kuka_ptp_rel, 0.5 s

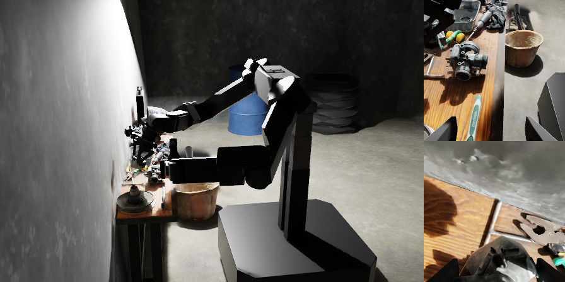R joints -57 11 64 -80 -46 -41 71, 680 -3 112, 50 17 -85, 30 -95 -1, 56. L joints 51 -51 -57 73 50 -71 -1, 546 196 149, 3 -94 -35, -100 -3 0, 51. Torso joints 200. Base. Camera 620 1688 796, -14 -93 -34, -99 15 0

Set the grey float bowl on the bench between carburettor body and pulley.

R: PTP_REL {A1 -0.82, A2 -7.28, A3 1.65, A4 9.46, A5 -1.47, A6 6.83, A7 -6.05}
R: GRIP(15.5)
L: GRIP(51.4)
